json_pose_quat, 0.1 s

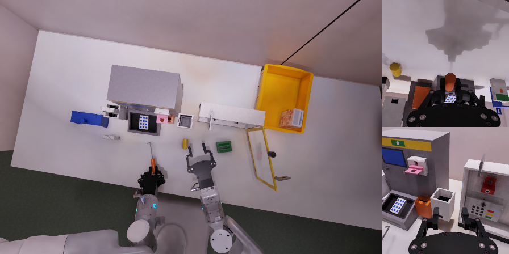R 566 -69 174, 91 37 -18, 38 -93 -1, 37. L 465 75 68, 53 12 -84, -30 95 -5, 14. Camera 605 -44 812, 5 1 -100, 14 -99 0
{"right": {"position": [0.566, -0.069, 0.174], "rotation": [0.126, -0.753, -0.146, -0.630], "gripper": 0.037}, "left": {"position": [0.465, 0.075, 0.068], "rotation": [0.283, -0.152, 0.947, 0.020], "gripper": 0.014}}

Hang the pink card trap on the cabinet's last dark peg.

{"right": {"rotation": [0.126, -0.752, -0.146, -0.630], "gripper": 0.038}, "left": {"position": [0.467, 0.077, 0.034], "rotation": [0.288, -0.146, 0.946, 0.038], "gripper": 0.000}}
